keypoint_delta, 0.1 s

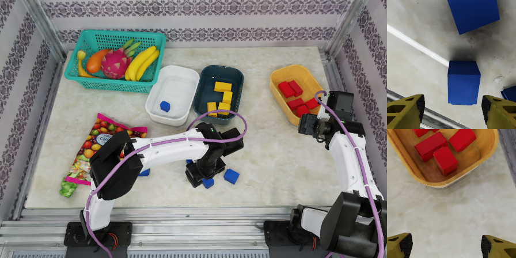R 377 814 467, 13 83 53, 97 0 -24, 59. L 24 895 333, -3 100 -2, 83 4 55, 52. Camera 953, -1 87 49, 100 1 0

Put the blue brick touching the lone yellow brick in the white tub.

R500500500495500501504500499 L506526503507497503514504508
